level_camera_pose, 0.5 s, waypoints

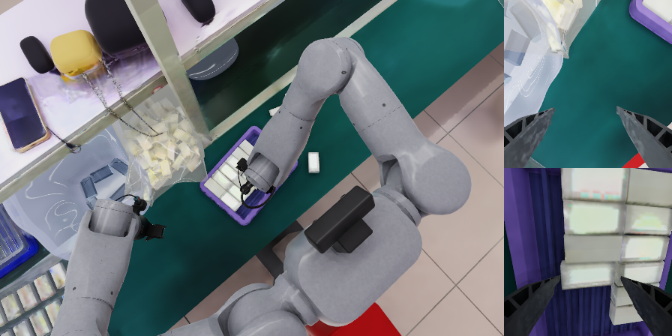R 5 1051 220, -15 98 13, -75 -20 63, 77. L -306 957 41, 0 100 0, 98 0 -19, 81. Camera 1089, 0 97 23, 100 0 0
R501763305485598513425480563077 L423739260500600500598500481081

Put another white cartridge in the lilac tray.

R500757306485598514425480563083 L424739260500600500598500481082
